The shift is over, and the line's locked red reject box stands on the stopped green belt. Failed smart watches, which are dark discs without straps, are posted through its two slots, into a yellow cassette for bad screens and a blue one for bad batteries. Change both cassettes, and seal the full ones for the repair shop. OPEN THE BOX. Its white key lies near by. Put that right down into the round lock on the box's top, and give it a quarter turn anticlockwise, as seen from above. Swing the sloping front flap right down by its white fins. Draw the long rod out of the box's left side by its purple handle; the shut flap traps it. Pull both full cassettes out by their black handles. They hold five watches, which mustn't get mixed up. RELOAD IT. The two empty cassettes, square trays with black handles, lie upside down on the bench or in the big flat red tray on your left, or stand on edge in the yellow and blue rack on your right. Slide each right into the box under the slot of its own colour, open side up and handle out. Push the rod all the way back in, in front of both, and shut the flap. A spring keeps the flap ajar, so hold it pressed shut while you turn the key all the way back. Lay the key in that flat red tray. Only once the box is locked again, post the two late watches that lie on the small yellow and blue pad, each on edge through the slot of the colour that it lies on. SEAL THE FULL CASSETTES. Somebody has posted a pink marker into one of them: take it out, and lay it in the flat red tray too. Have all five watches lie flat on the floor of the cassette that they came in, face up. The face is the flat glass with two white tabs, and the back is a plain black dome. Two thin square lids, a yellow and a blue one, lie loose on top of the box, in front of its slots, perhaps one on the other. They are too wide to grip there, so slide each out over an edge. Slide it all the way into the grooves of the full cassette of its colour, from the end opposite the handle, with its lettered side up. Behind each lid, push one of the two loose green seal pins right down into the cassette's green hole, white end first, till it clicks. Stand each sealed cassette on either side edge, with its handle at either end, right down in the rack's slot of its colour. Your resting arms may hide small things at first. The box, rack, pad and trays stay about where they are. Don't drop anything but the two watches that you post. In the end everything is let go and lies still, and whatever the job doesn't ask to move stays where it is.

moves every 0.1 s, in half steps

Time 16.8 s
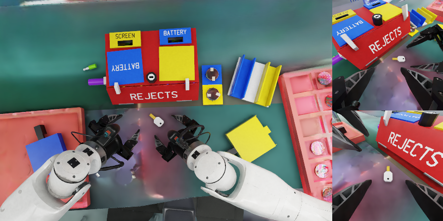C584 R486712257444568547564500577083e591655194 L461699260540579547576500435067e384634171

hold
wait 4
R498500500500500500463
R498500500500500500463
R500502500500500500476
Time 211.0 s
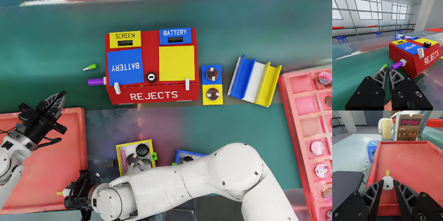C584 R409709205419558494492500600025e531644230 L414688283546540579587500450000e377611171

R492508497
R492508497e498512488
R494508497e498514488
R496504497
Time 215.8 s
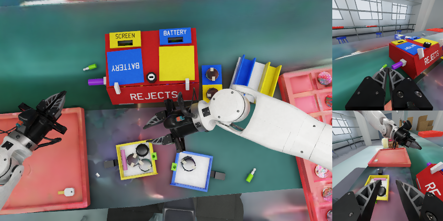C584 R478684251414542473475510596037e590621229 L414688283546540579587500450000e377611171

R601440528509492505500e559460464
R583450515507492505500e545470468
R561462510505494505500e532478474
R536478505e518488484
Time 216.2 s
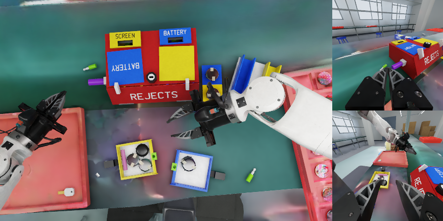C584 R493676254414541471470505595037e599615223 L414688283546540579587500450000e377611171

R512490502e507494493
R502496498
hold
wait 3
R503504506502500498500e498500502
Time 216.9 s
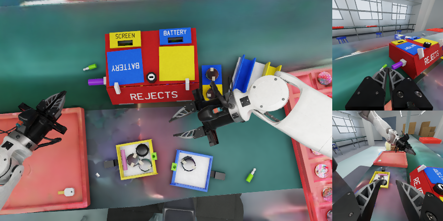C584 R494675255414541471470505595037e600614223 L414688283546540579587500450000e377611171

R517516526504502497500e496504503
R535532553507504495500e493510505
R553548574507508491500e489518507
R569560584508510489500e487522506
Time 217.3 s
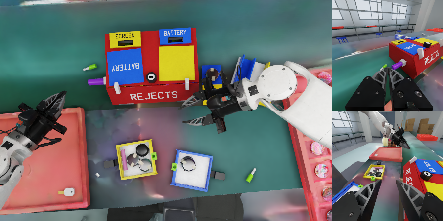C584 R503682266415546476473501596037e598616224 L414688283546540579587500450000e377611171

R583564586508512487500e485524508
R594568581506512485500e485524506
R598566570504510484500e483524506
R595564557504510484500e485524506
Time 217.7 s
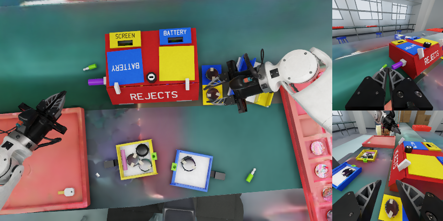C584 R521694281419556483479499598037e596621225 L414688283546540579587500450000e377611171

R585556544502510486500e488520502
R567542529499508490500e490516503
R540526516501504494500e494510501
R517512506e498504500
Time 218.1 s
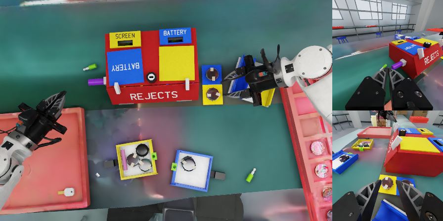C584 R533701286422561487484499599037e594624226 L414688283546540579587500450000e377611171

R502504500
hold
hold
hold
R498502500498500500523
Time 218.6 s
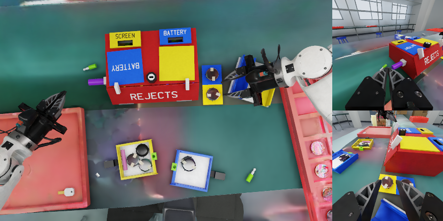C584 R533702286422561487483499599042e594624226 L414688283546540579587500450000e377611171

R500502500500500500523
R500500500500502500513
hold
hold
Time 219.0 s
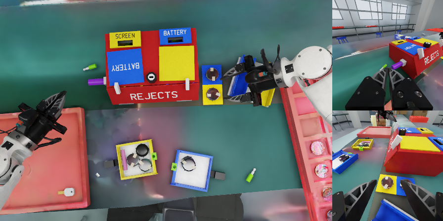C584 R533702286422561487484500599059e594624226 L414688283546540579587500450000e377611171

hold
hold
R500508500
R500514500
R500516500
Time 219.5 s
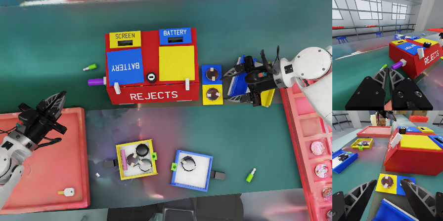C584 R533703286422561488484500599059e593625226 L414688283546540579587500450000e377611171

R500514500
R500514500
R500514500
R500512498
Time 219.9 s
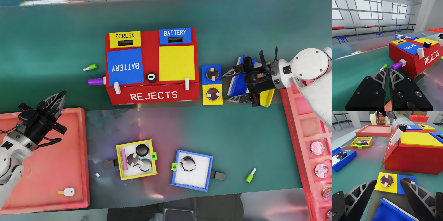C584 R533706286422561488484500599059e592626226 L414688283546540579587500450000e377611171

R500512498
R500512500
R500512500
R500510498
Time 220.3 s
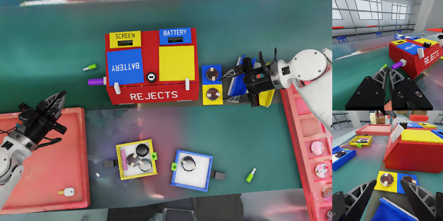C584 R533708286422561488484500599059e591627227 L414688283546540579587500450000e377611171

R500510498
R498512500
R498512500
R500512498
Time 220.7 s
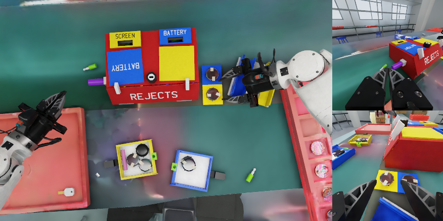C584 R533710286422561488484499599059e590628227 L414688283546540579587500450000e377611171

R500510498
R500506498
hold
hold
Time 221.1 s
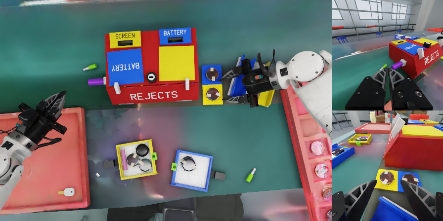C584 R533710286422561488484500599059e589629227 L414688283546540579587500450000e377611171

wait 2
R490508497500498500493
R480514495500498500493
R480514495500500500495
R484514496
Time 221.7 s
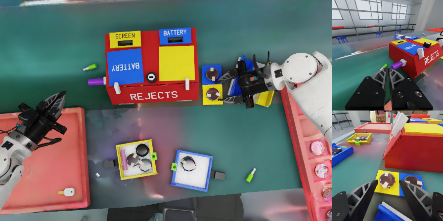C584 R530713285422561488484499599053e588630228 L414688283546540579587500450000e377611171

R484514496
R482514496
R490510499
R490510499
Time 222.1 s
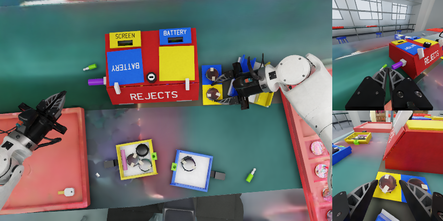C584 R527715285422561487484500599053e586631228 L414688283546540579587500450000e377611171

R490510499
R488510498
R494506499
R498502500500500498473
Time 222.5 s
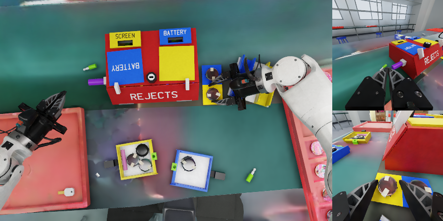C584 R525716284422561487484500599047e585632228 L414688283546540579587500450000e377611171

R502502500500500498473
R502500500500500500484
R502500502500500500486
R502498502500500500486
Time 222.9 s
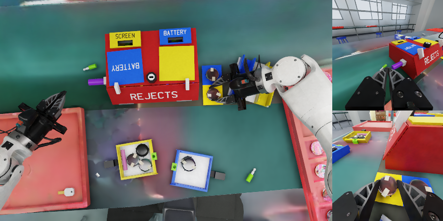C584 R526717284422561487484500599040e585632228 L414688283546540579587500450000e377611171

R500498502500500500486
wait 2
R500488500
R500476500
R500474502
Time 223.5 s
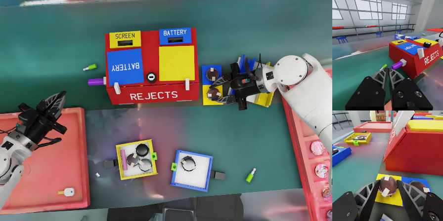C584 R526714284422561487484500599040e587630228 L414688283546540579587500450000e377611171

R500476502
R500476502
R500484502
R498492502
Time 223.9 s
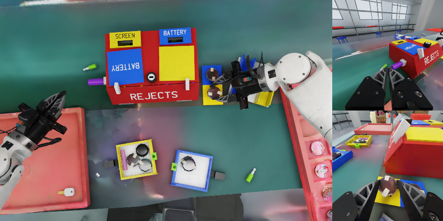C584 R526710284422561487483500599040e589628228 L414688283546540579587500450000e377611171

hold
hold
hold
R502488500
R502476500
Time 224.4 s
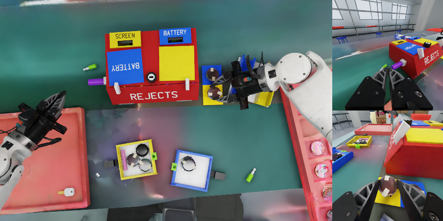C584 R526709284422561487484500599040e590627227 L414688283546540579587500450000e377611171

R500468502
R498470502
R498470500
R500470500
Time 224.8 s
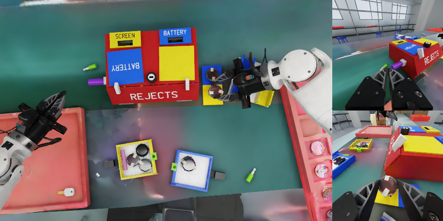C584 R526703284422562487484500599040e593624226 L414688283546540579587500450000e377611171

R498468500
R498468500
R498468500
R500474500
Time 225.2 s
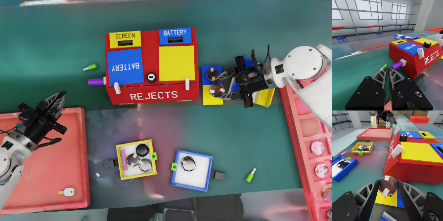C584 R526697284422562487484500599040e595621225 L414688283546540579587500450000e377611171

R498474500
R498472498
R498476500
R500488500
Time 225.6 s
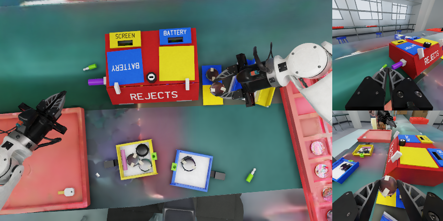C584 R526693284422561487484500599040e597619225 L414688283546540579587500450000e377611171

hold
hold
hold
R490490503504494499490e495496505
R464468515517478494490e483486522
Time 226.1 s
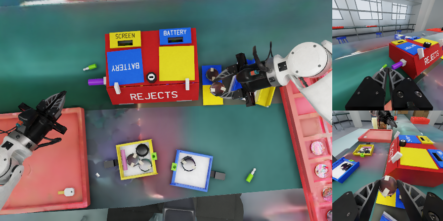C584 R525692285424563486480498598040e595618226 L414688283546540579587500450000e377611171

R431434531536458489490e462472541
R407402544551444481490e446456555
R400380551560436476490e433442560
R398366555567434471490e424430558
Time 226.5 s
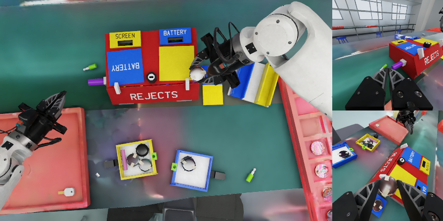C584 R508673293442580484441472575040e585610236 L414688283546540579587500450000e377611171

R404364554567442469490e423424548
R417372545561450470490e429428535
R437394536550462474490e442442523
R461430523532478484490e464462511
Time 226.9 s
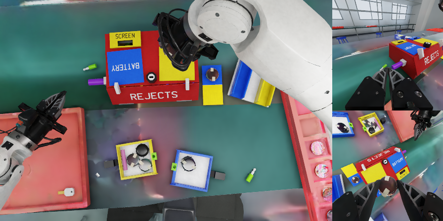C584 R493650302462592503415464539040e572597243 L414688283546540579587500450000e377611171

R483470508513492494490e485484504
R498496502
hold
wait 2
R498508502e496502501
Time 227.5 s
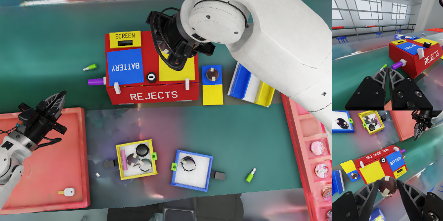C584 R492648303464593506414464536040e570596243 L414688283546540579587500450000e377611171

R492526511505500495490e483508506
R485550524510500485490e464516511
R473572533515498480490e446522515
R467584538519496476490e433528515
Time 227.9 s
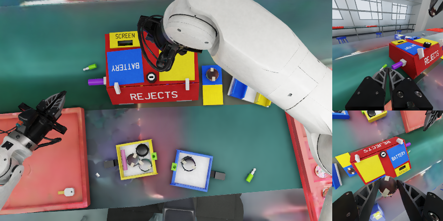C584 R488659309474595515410471532040e562599245 L414688283546540579587500450000e377611171

R462592539524494473490e423534514
R454590540528490471490e416536509
R445582535530486472490e411538502
R437570532532484472490e410538496
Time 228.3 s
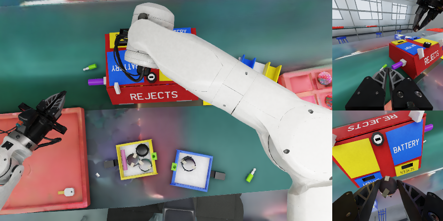C584 R478675317492593535403484519040e546606246 L414688283546540579587500450000e377611171

R430558525534480474490e413538490
R427544516533478478490e421534485
R430530511530480484490e434528483
R435518505526482487490e444524482
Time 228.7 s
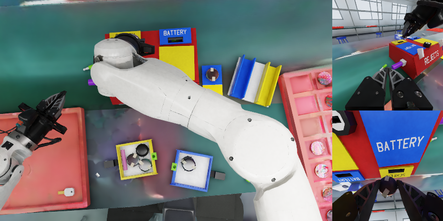C584 R463682321498583556400496502040e530612244 L414688283546540579587500450000e377611171

R449510503519486491490e458518484
R470506500511490493490e475510491
R490504501504496497490e492504497
hold
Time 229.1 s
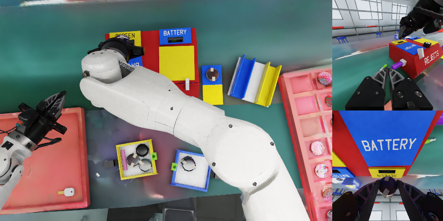C584 R457682321497579562400500496040e525614242 L414688283546540579587500450000e377611171

hold
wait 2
R502506500
R502508500
R502510500
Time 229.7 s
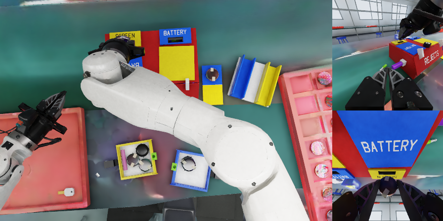C584 R458683321497579562400500496040e525614242 L414688283546540579587500450000e377611171

R502510500
R502510500
R500510500
R500510500
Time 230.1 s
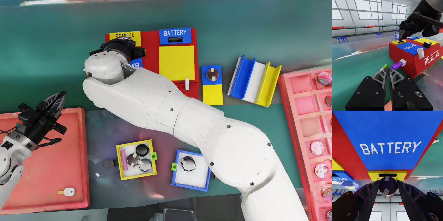C584 R458685321497579562400500496040e525615242 L414688283546540579587500450000e377611171

R500508500
R502508500
R500508500
R500508500
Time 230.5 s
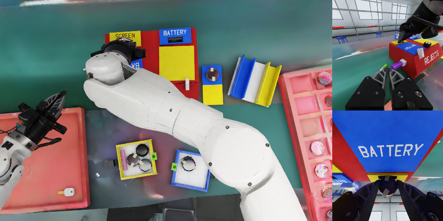C584 R458687321497579562400500496040e524616241 L414688283546540579587500450000e377611171

hold
hold
hold
hold
R500500500500500502517
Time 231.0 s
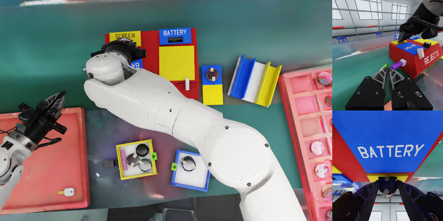C584 R458687321497579562400500496041e524616241 L414688283546540579587500450000e377611171

R500500500500500502517
R500500500500500500513
hold
hold
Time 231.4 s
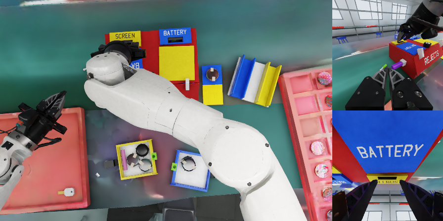C584 R458687322497579562400500496055e524616241 L414688283546540579587500450000e377611171

hold
hold
R501490494
R501478490
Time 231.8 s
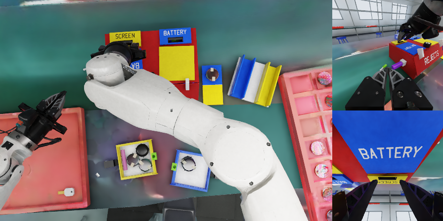C584 R458686321497579561400500496055e525616242 L414688283546540579587500450000e377611171

R499470490
R499478494
R499480492
R501476490
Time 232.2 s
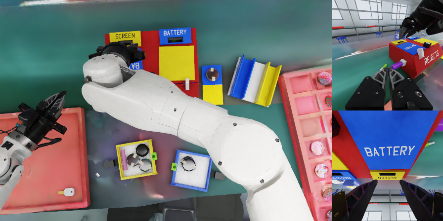C584 R458682319497579561400500496055e528614243 L414688283546540579587500450000e377611171

R501480496
R500490500
hold
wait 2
R503498506e504498501
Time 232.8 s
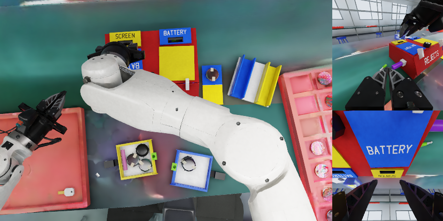C584 R458680318497579561400500495055e529613243 L414688283546540579587500450000e377611171

R515494520506496501500e518496504
R531490539510490501500e537494511
R549488555512486500500e555490513
R562486561514482500500e567484513
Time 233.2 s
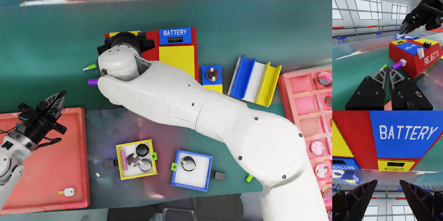C584 R465678327491574566401499487055e537611245 L414688283546540579587500450000e377611171

R577486561514476498500e583480511
R594490553513472496500e596478507
R604494538509470495500e603474500
R614502519503470492500e608472490
